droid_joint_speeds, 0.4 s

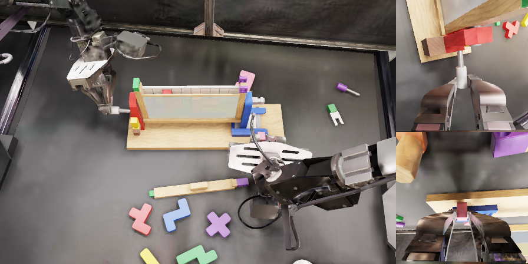R joints 2 17 37 -59 52 -45, 141 -137 34, 66 6 -75, -5 100 3, 16. L joints 47 11 26 -29 67 58, 160 185 78, -48 -19 -85, -87 4 48, 13. Camera -168 -42 699, 42 5 -90, 11 -99 -1

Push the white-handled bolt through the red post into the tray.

[0.00, 0.00, 0.00, 0.00, 0.00, 0.00, 1.00, 0.00, 0.02, -0.02, -0.01, 0.01, -0.04, 1.00]
